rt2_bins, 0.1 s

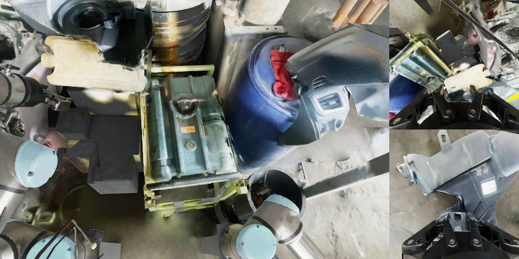R -243 -694 144, 6 2 -100, -33 94 0, 44. L 434 308 1117, 54 -13 -83, 47 86 17, 74. Camera 12 -9 1707, 46 -14 -88, -6 -99 12

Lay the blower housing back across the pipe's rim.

0 131 128 151 128 129 128 246 128 128 128 128 128 128 38
